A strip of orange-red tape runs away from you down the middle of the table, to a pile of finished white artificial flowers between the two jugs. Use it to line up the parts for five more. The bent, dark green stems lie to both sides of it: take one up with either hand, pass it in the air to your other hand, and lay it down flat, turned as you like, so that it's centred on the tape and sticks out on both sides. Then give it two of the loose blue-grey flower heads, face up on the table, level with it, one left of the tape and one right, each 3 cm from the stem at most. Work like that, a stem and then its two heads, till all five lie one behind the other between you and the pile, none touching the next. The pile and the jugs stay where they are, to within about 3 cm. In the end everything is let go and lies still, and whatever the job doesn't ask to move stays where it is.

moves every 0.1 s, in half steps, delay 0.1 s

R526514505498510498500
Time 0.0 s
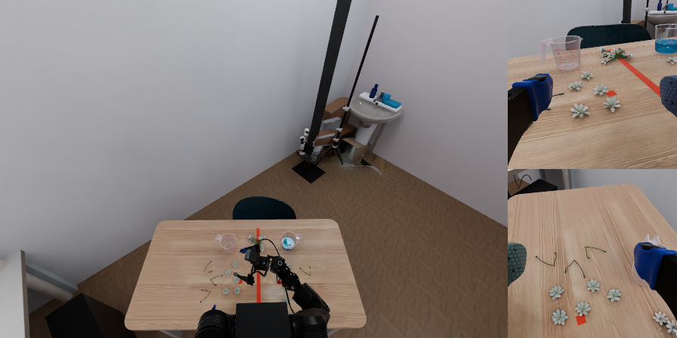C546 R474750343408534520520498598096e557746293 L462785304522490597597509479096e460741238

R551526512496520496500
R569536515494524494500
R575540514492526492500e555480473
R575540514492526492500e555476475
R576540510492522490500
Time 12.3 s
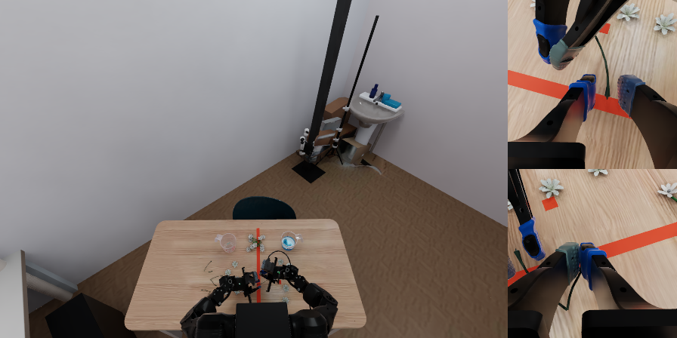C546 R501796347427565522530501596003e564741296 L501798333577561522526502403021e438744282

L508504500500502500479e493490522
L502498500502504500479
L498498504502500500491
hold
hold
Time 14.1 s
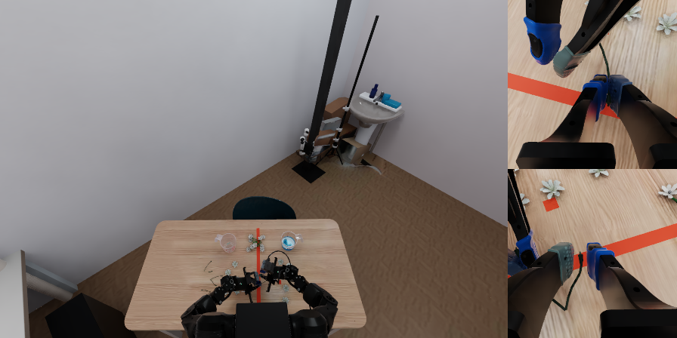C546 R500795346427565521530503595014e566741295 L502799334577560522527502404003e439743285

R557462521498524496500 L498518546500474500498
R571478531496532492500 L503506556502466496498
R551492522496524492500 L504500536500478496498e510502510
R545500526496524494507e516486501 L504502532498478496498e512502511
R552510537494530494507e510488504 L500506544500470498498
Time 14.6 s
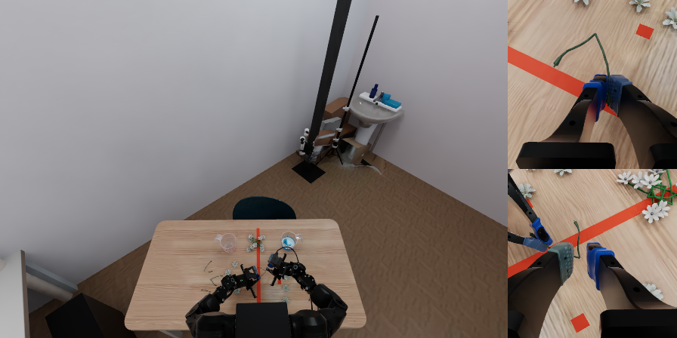C546 R512789353435567535550504587016e571738293 L501802343571559538547501412003e443745286

R545510530496520492500 L500502536502476498498
R542514536498524492512 L506502532500478498498
R546522544496532494511 L502508544498470498498
R534518534496524496507 L504504532498478496498
R523522529496522498512 L507508528500480496498
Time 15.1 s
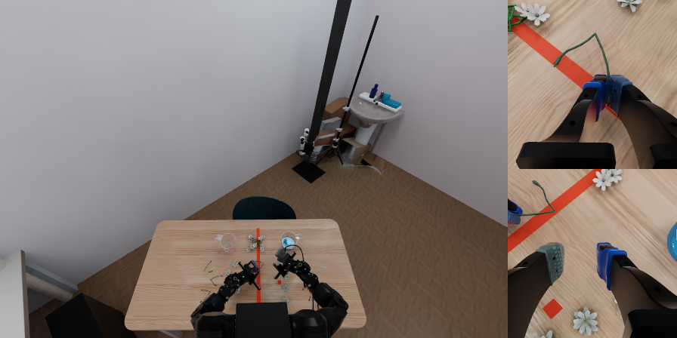C546 R524794361449573545568502573030e571737294 L501804353561558554566501425003e448747287

R524528533496524496512 L500510536500474498498
R525528531496524496507 L502508534500476498498
R513526523498520498506 L509508528502480496498
R505524516498516498505 L505514524500482496498
R502524510498514498500 L505514520500486498498
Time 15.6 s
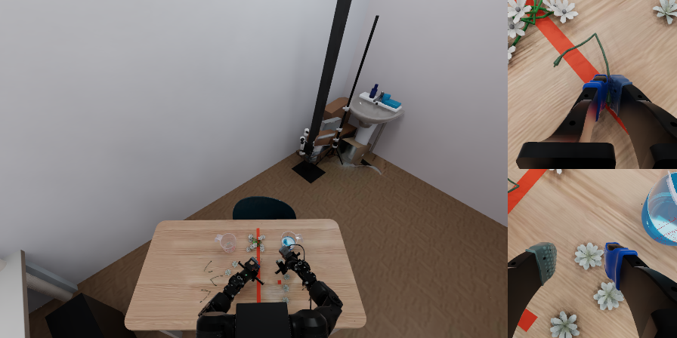C546 R530802367461577551580501560046e567740296 L500808359550558564579501438003e454748289

R500518510500510500500 L505508520500488498498
R500514508500508500500 L505506516500490498498
R500508506 L503502512502494498498
R496500504 L504504508
R496498504 L502508508
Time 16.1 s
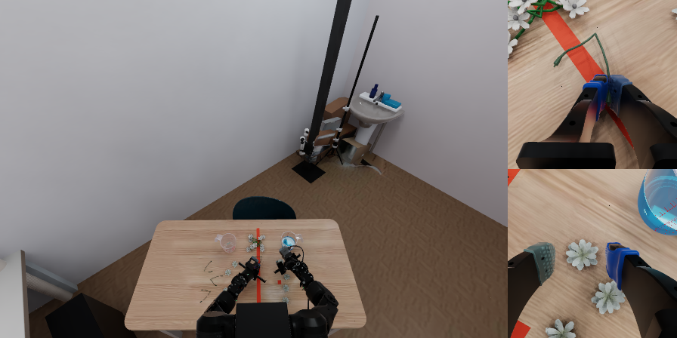C546 R531805368465578552584501555046e564741297 L500810362546557568583500444003e459748291

R498498504 L502510506
R498498504 L504508506
R498498504 L504504506500500500514
R498498502 L504502502498500502511
L502502500498500502507
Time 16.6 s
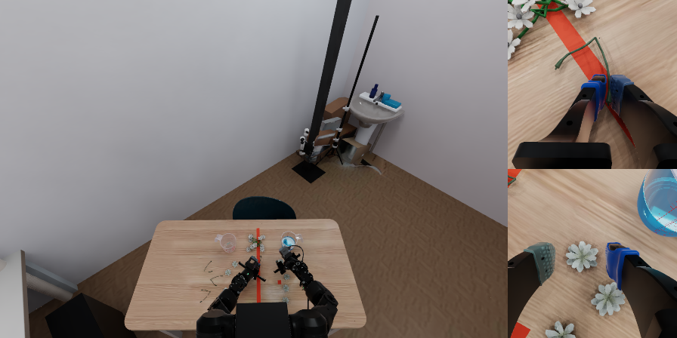C546 R531805368465577553584501555046e564741297 L500812364545556569583501445013e461748293

hold
hold
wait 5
R500522500 L490478498498502502500
R498542502 L482456497496502504500
R496544500 L454448500496502504500
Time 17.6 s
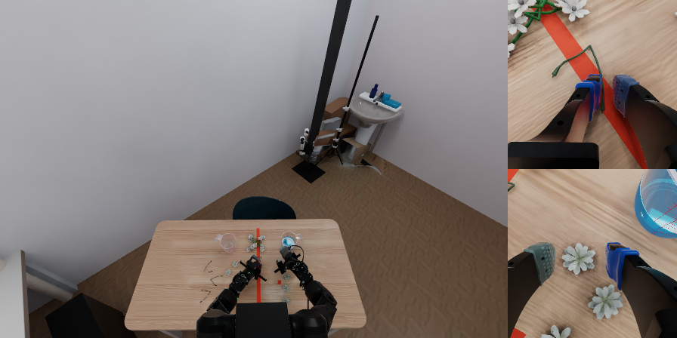C546 R532808369465577554584500554046e562742298 L501807363547558566582500442013e458747292

R490530498 L428460499490500508500
R492518502 L428468501492500508500
R494510500498500500468 L428472503494502508517
R494504500498500500468 L424482502490504508517
R494500500500500500479 L422486504492500508510
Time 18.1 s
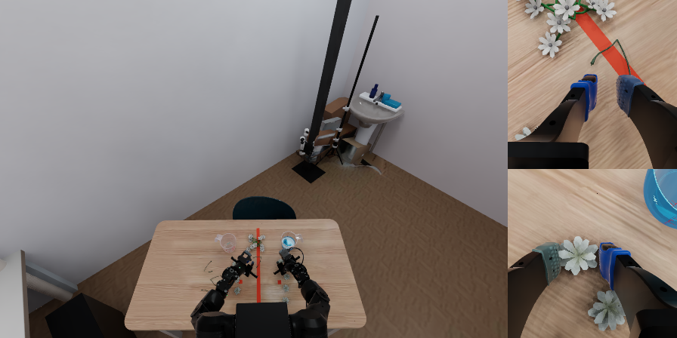C546 R531812369465577554584501554023e557743300 L486801362545568558580499440028e445745289

R498500500500500500491 L430488509496500508515
R498502498500498500491 L443490509496502506514
R498502498498498500491 L451494512498500504508
L457494512498498504500
L472494509
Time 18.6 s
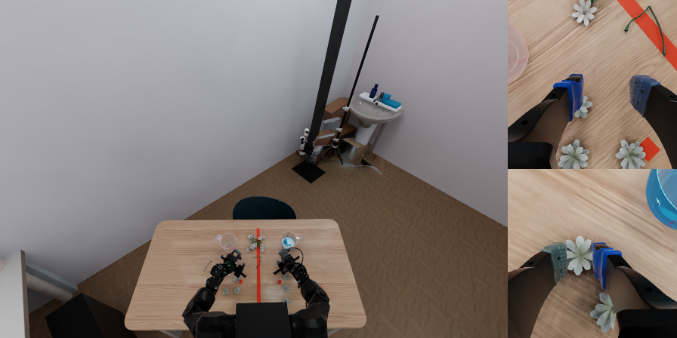C546 R530812369465577553584501554023e557743300 L474801362542574553579499439042e440742289

L480496509500500502500
L484502507
L484504507
L486504505500500502500
L488504505
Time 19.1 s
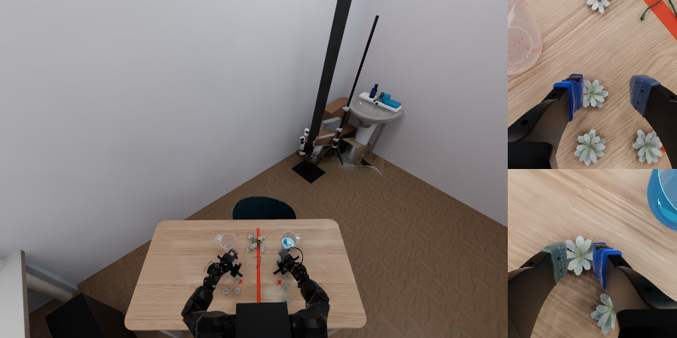C546 R530812369465577553584501554023e557743300 L470803362541576551579499439042e439742290

L490502508
L492500508500500500500
L496498506
L500492508
L504494506
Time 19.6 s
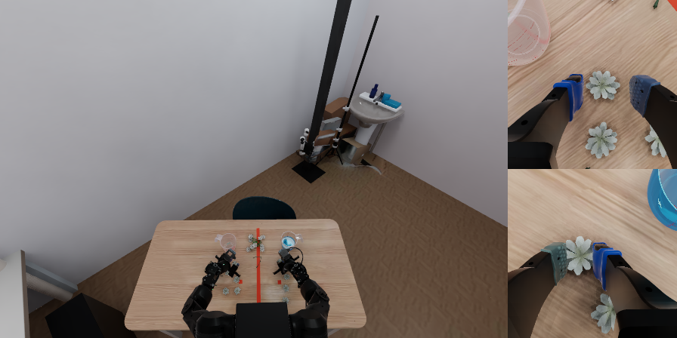C546 R530812369465577553584501554023e557743300 L467804363539577551579500439042e439741291

L504494504
L504494504
L502494504
L500496502
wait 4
R492480502 L500522502
R482460501500496500490 L500544504
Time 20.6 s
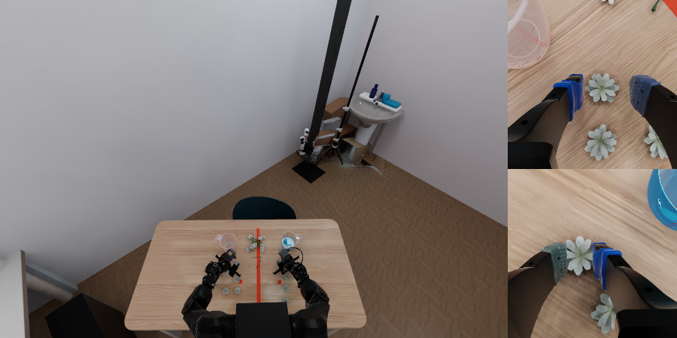C546 R529812369465578552584501555023e557743300 L467805364540575552579500439042e440741292

R458456504504490502490 L500544500
R452468506502488500490 L508528502
R450478506500490500490 L506516504
R443490509502490500490 L504510502500502500471
R443502509502488500490 L502502500500502500471
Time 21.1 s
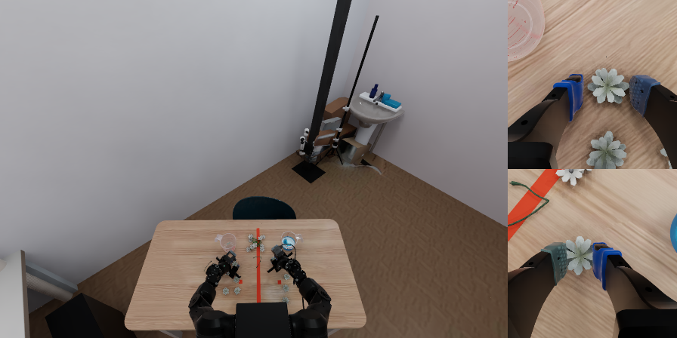C546 R518805370460577549579502562023e557742301 L467812363540576551579500439032e444742296

R448508506500490500490 L502500500500500502482
R464502504502494502490 L502500500500500502490
R474506505502496502490 L500502498500500500490
R482514503500496500490 L498504498500500500490
R482516501
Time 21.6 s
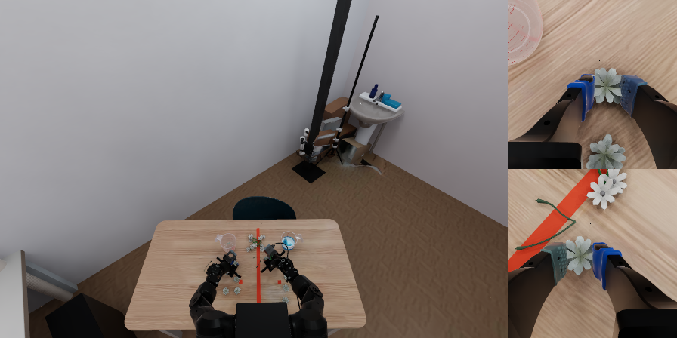C546 R510808370458578546575502566023e550743304 L468812364540576551579500439024e445742296

R482510503502496500490
R486510501
R490512502
R492512502
R494514502
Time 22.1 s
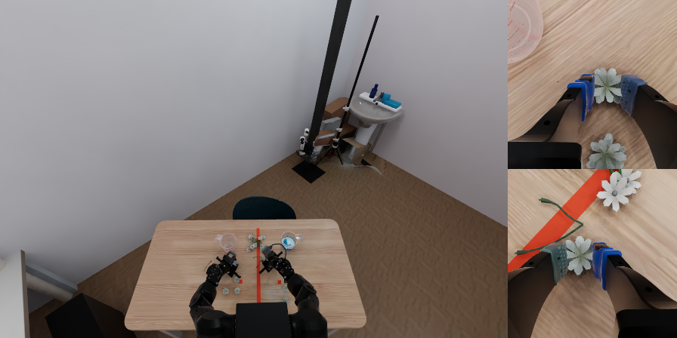C546 R508811370457578546574501567023e545742306 L468812364540576551579500438024e445742296

R496508502
R496502500500498500515
R496498502500498502515
R500498502500500500510
hold
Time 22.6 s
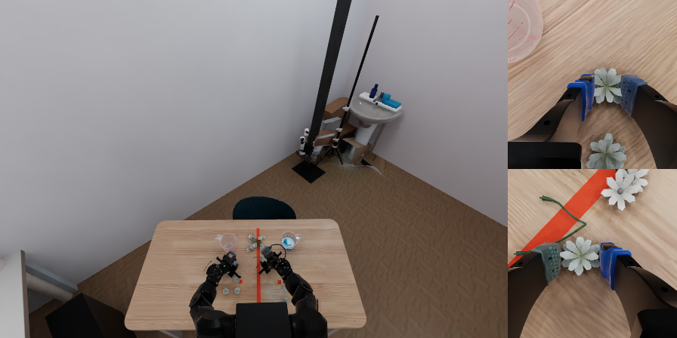C546 R507812370456578545573502568036e543742307 L468812364540576551579500439024e445742296

hold
hold
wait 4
R515480489498508500500 L510478500
R527458479496514500500 L520458503
R552460464494520502500 L544456510
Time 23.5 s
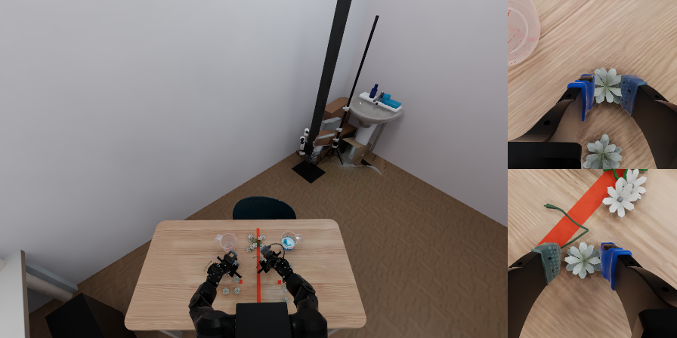C546 R506807370458578547576502565036e548743304 L472808365541576551578500437024e445742295

R572476455490528498500 L550472508
R564490457488524495500 L554482507
R558492455490524498500 L566492507
R562490453490528498500 L564506509
R556496457490522498500 L556508509
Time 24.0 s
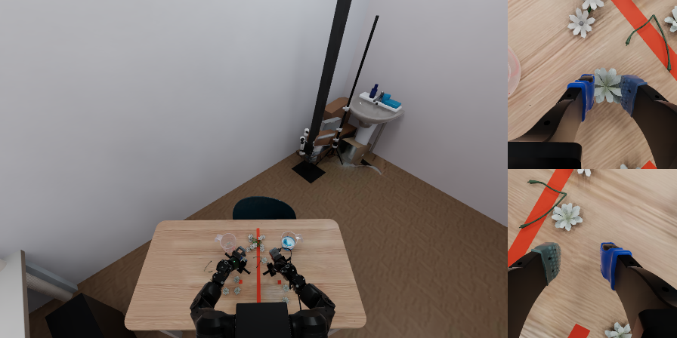C546 R520802361470582549589506545036e563743293 L483805366540576551579500439024e447743295

R558498457488522495500 L542512510
R562496453488528495500 L531520512
R556498459490524498500 L524520507
R556502457488522497494 L518514507
R562500453488526497494 L508512508
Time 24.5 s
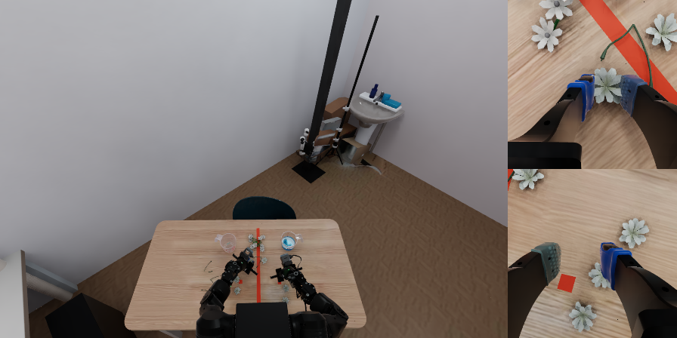C546 R533801351481586547596508525034e572741284 L490810367540576551579500438024e455744299

R554500459490524496500 L502510506
R556504455490524496495 L504502504500500500519
R558502453488526497500 L504498504500500500519
R556504457490522496500 L502496504502500500514
R556504457490522496500 L500496504
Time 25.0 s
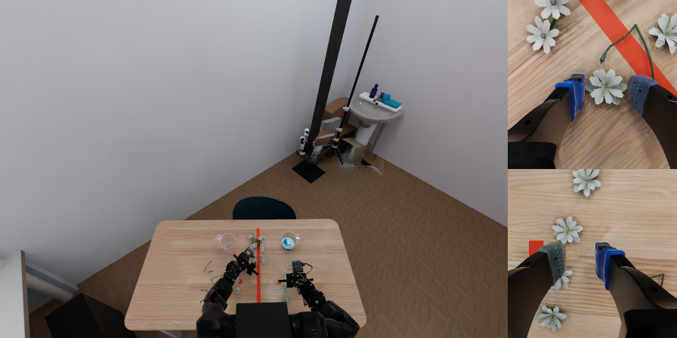C546 R547801341493590542600507503027e577737277 L490812367540577551579500439042e457743300

R560506453488526497500
R554506459490524498500e512488465
R550508460490522496494e506492466
R544510462490520498494
R538512462490518498500
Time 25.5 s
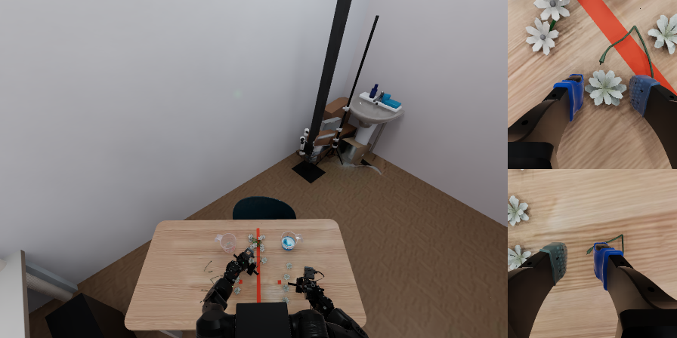C546 R559802333502593536598505482022e580734270 L491812367540576551579500439042e457743300

R533508472494514498500
R521504483496508498500
R517506487496506498500
R517508489498508500500e493508484
R517508489498508500500e491510482
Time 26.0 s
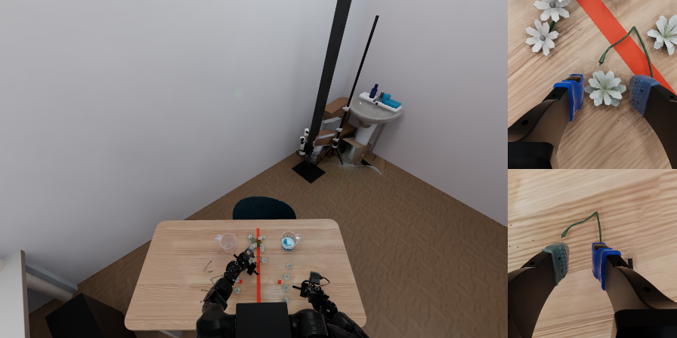C546 R565803329507594533596502473022e581733267 L491812367540576551579500438042e457743300

R511512484496508500500
R505514484494506502500
R509512488496508500500
R510510490498508500500
R504508492
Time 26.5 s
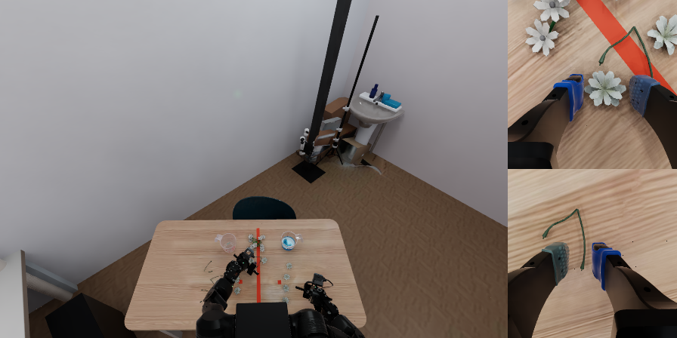C546 R567805326509595529595501467022e580734265 L491812367540576551579500438042e457743300

R502504494
Re492508492
Re492508492
R496502498
R496502498
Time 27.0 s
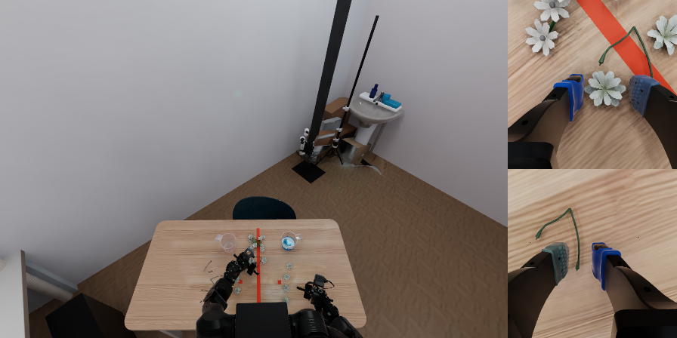C546 R568805326510595530594501466022e579734264 L491812367540576551579500438042e457743300

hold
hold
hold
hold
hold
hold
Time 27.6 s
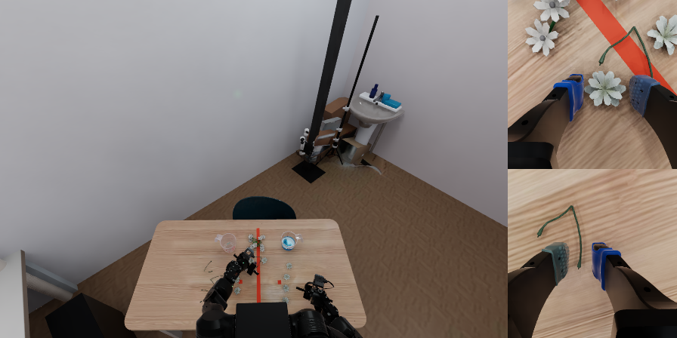C546 R568805326509595529594501466022e578735264 L491812367540576551579500438042e456743300

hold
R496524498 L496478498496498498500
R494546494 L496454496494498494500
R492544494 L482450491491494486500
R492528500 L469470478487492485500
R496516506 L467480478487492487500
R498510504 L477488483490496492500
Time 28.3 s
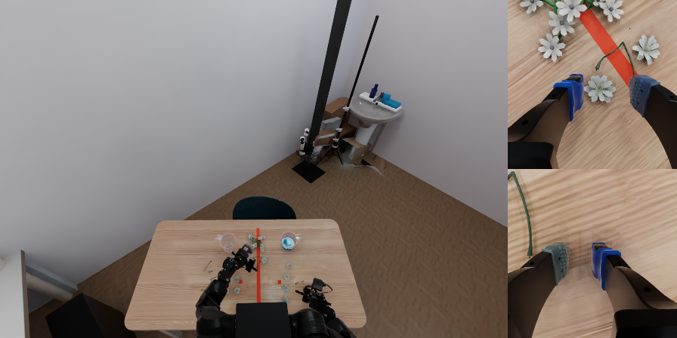C546 R567813324509596528594501466022e575738264 L489801366546575547580488441042e450744296

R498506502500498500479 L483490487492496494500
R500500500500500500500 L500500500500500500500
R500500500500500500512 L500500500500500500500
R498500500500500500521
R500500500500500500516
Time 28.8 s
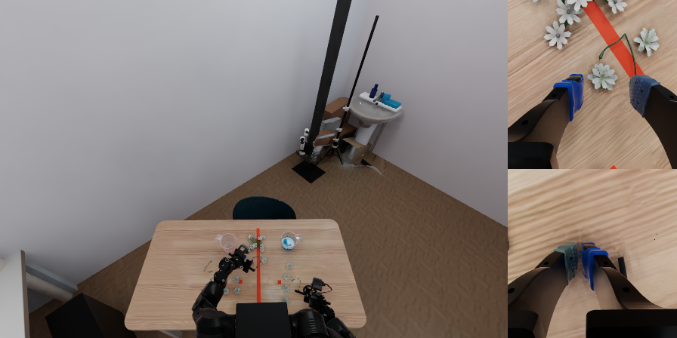C546 R567813325509595529594502467019e575739264 L487800365547576546580485442042e447744295

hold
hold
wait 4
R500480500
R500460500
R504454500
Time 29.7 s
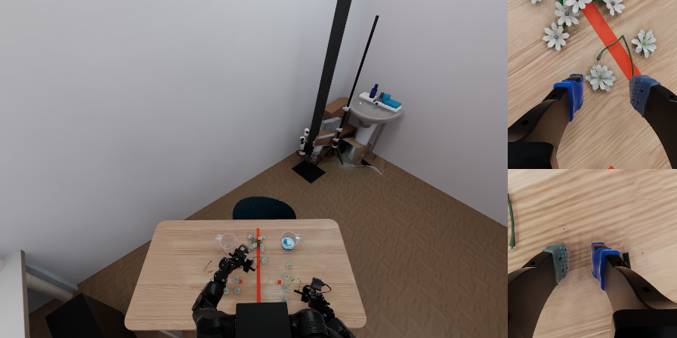C546 R565810324507595529594503466021e576738264 L487800365547575546580485442042e447744295

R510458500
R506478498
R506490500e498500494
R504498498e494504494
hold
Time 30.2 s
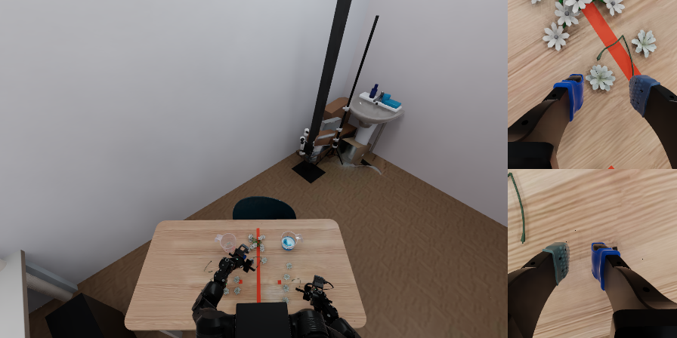C546 R567805325509595529594501466021e578735263 L487800365547575546580485442042e447744295

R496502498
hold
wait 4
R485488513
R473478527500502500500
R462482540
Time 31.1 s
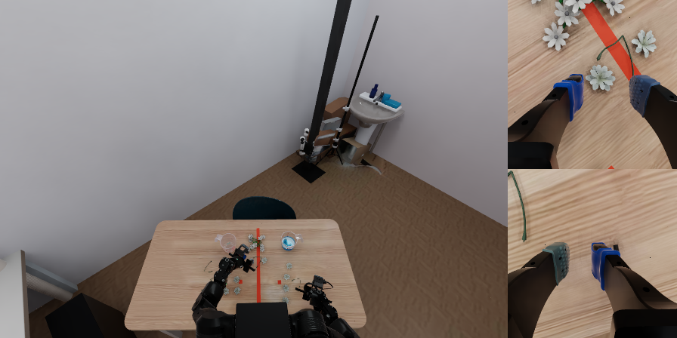C546 R565804325509596527594501466021e577736263 L487800365547575546580485442042e447744295

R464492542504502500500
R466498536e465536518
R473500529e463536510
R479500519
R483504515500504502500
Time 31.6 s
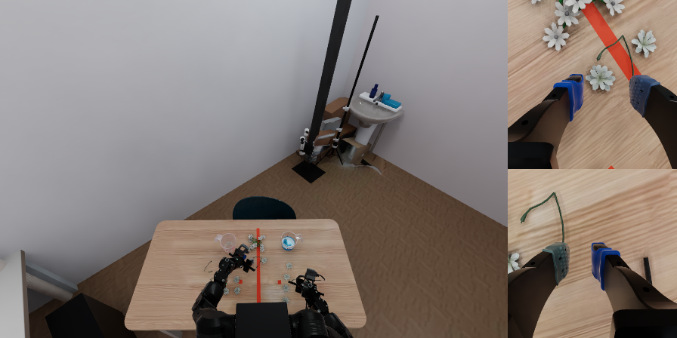C546 R558803332509595528594501465021e572742267 L487800365547575546580485442042e447744295

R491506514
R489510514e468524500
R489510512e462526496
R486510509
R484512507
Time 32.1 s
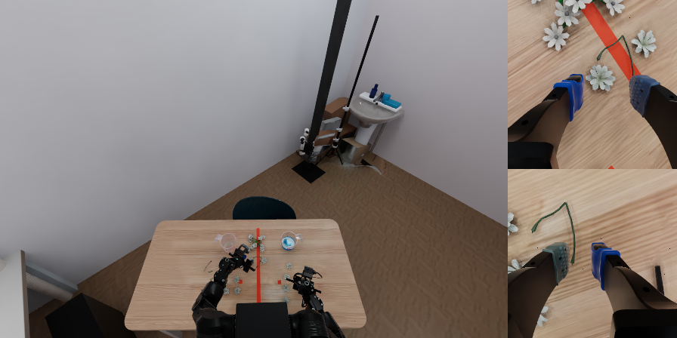C546 R556805334510595528593501464021e566746268 L487800365547575546580485442042e447744295

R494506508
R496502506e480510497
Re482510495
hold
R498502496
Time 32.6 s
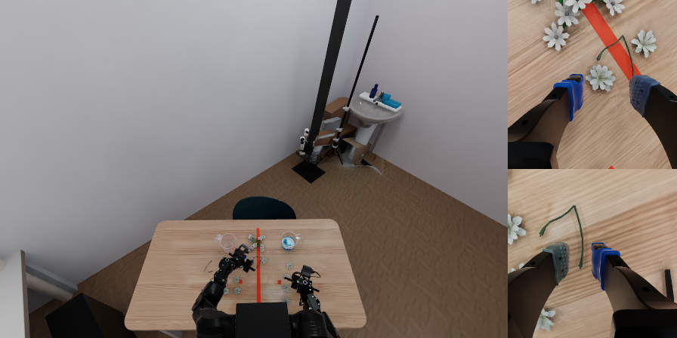C546 R554805336510595529593501464021e563748268 L487800365547575546580485442042e447744295

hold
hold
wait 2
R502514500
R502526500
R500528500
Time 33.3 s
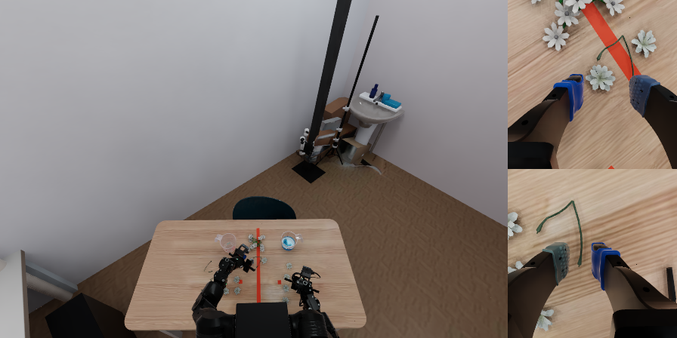C546 R555808335511596528593500464021e562749268 L487800365547575546580485442042e447744295

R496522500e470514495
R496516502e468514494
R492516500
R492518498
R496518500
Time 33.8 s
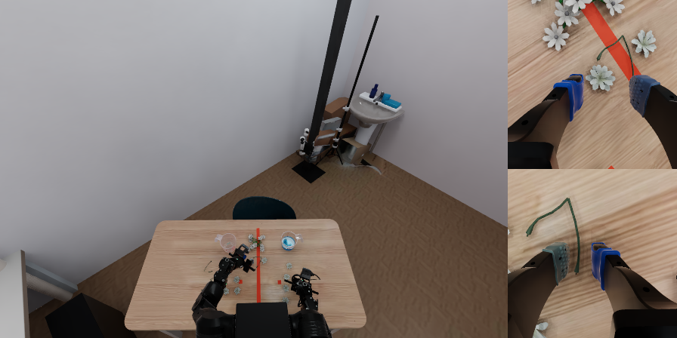C546 R555813335510596528593501464021e558750268 L487800365547575546580485442042e447744295

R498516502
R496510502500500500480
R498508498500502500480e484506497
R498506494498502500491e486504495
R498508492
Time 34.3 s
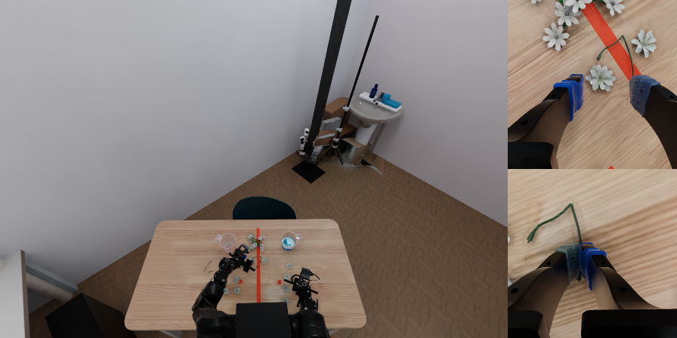C546 R555813337510595531593501464003e556751268 L487800365547575546580485442042e447744294

R496506492
R496506492
R498506492
R498506492
R498506492
R498506492
R498506492
R498506492
R498506492
R498506492
R494484490502500506499 L509482482490496490500
R489462487507500512499 L516462467483492479500
R484448489519498519499 L516452455479490473500
R486444489527498523499 L513454447475490473500
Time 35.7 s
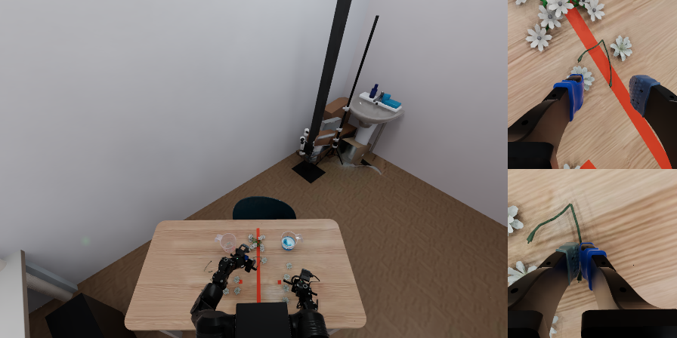C546 R551808335501594535592512464003e556750263 L491792360555573541579469448042e445745291

R483448483527500527499 L515452445475490473500
R479452479527500527499 L515452447475488473500
R477452479527500527499 L515452447475490473492
R471454477527500527499 L515452445475490473492
R471454477527500527499 L515452447475490473491
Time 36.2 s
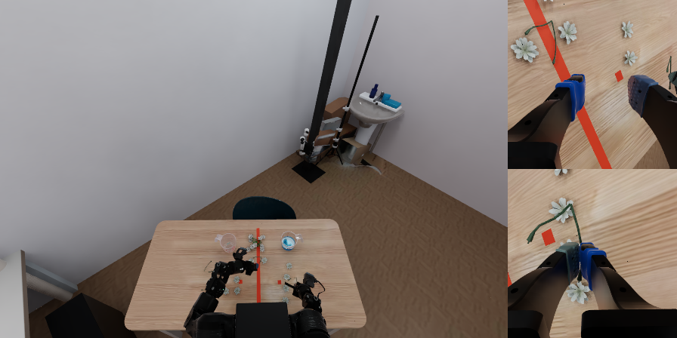C546 R545795332479580556586543472003e555746250 L495779348569565532572440465035e442746282

R469456476525500529499 L515452447475490473495
R469458476525500529499 L515452447475490473493
R469456478527500529499 L517450445475490473495e521514447
R469456476527502529499 L517452445475490473493e533518443
R469456478527502529499 L525448447475488469495
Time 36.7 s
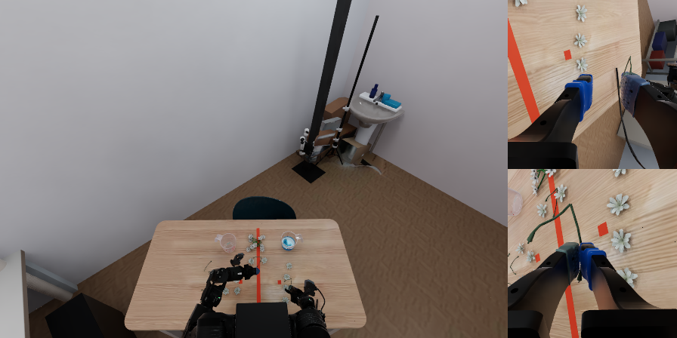C546 R536784327459556572571569487003e551741239 L498766336580553526558420485025e442747272

R467458478525502529499 L527448445475488469493
R467458480527502527499 L525448447475490469500
R465458480527500529499 L527452445473490469500e557510443
R463458480525500531499 L529452447473490471500e573510441
R463460480525500529499 L538456456477488469500
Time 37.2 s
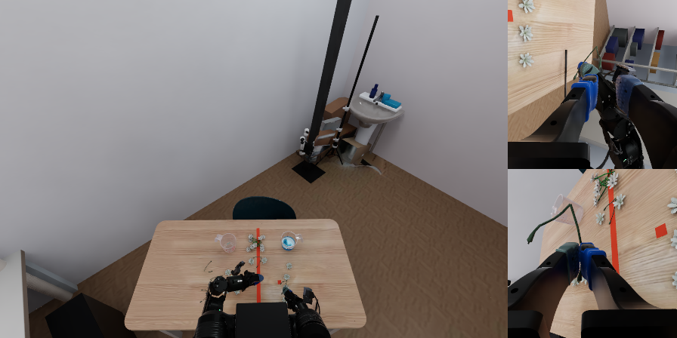C546 R528772323448525582551586506003e547737234 L505753324590537524535407509018e450749260

R463460482527500529499e502490492 L540468462479488473500
R479476489515502519499e518492497 L525486475485494483500
R477482489511498515499 L513494487494498494500
R478474493515498515499 L502500496e516500495
R476474493517498517499 Le516502497
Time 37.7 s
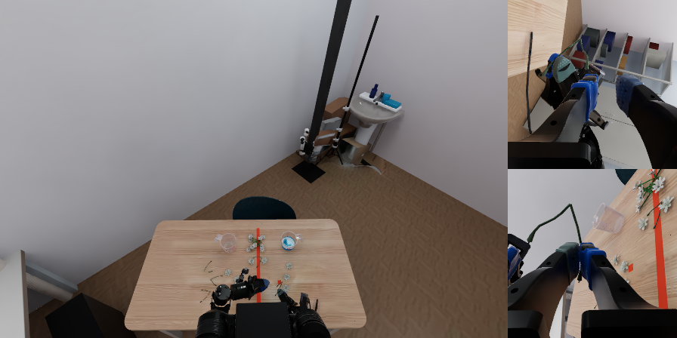C546 R521765320445502584534592520003e548736232 L510749319592528525524405518018e459749253

R486482497511500513499e522502507
R486486501510502510499e527502511
R484486501510496506499
R484486503510496506499
R488486505512500509499
